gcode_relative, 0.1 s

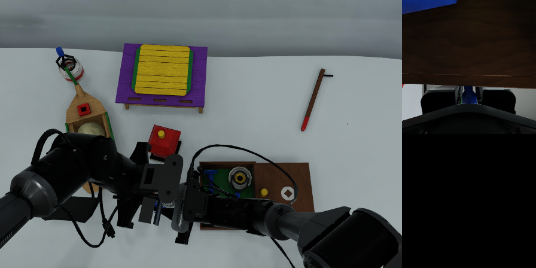R 284 116 66, 10 94 -33, -99 10 -1, 17. L 287 113 145, -3 -31 -95, 99 -11 1, 10. Camera 163 18 791, 36 2 -93, 6 -100 0

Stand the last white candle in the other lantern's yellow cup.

T1 G91 G1 X0.0 Y0.0 Z0.0 A0.0 B0.0 C0.0 S0.0
T2 G91 G1 X-0.2 Y-0.4 Z-0.4 A0.1 B0.1 C0.0 S0.0
